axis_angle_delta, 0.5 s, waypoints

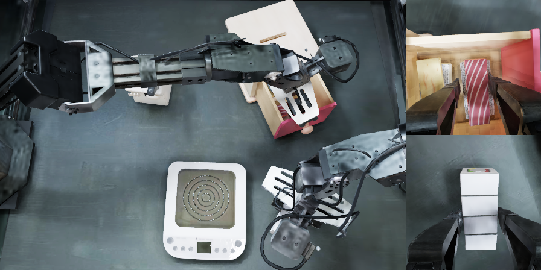R -95 -150 35, -17 9 -98, 47 88 0, 37. L 126 -172 56, 13 -42 -90, -93 -37 4, 32. Camera -209 11 777, 34 1 -94, 1 -100 -1

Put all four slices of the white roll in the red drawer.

right rotation: 0.93 0.09 -0.36 0.1; gripper: 0.0
left position: -0.3 0.1 9.6; rotation: -0.94 -0.32 -0.13 5.0; gripper: 3.1
